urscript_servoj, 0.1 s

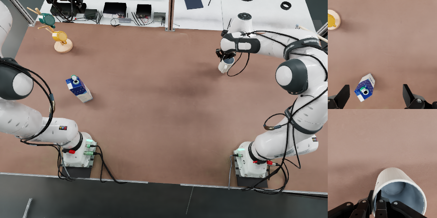R joints 8 25 7 -109 -4 133 27, 608 -362 128, 1 -1 -100, -16 -99 1, 10. L joints 0 -2 -7 -87 1 85 -8, 533 477 517, 4 1 -100, 4 -100 -1, 89. Camera -175 4 1117, 37 1 -93, 6 -100 1
servoj([0.1480, 0.4295, 0.1191, -1.9032, -0.0614, 2.3272, 0.4690]) # right
rq_move(226) # right
servoj([0.0003, -0.0416, -0.1227, -1.5107, 0.0131, 1.4880, -0.1442]) # left
rq_move(1) # left

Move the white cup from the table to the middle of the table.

servoj([0.1443, 0.4162, 0.1225, -1.9209, -0.0462, 2.3312, 0.4524]) # right
rq_move(255) # right
